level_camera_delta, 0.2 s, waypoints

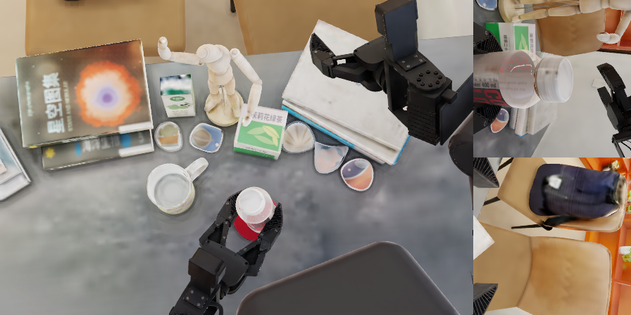R 171 881 389, -35 58 73, 90 1 43, 108. L 43 967 105, 50 31 81, 86 -15 -48, 51. Camera 1089, 0 98 18, 100 0 0

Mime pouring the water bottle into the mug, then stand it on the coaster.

L503509500503500513460
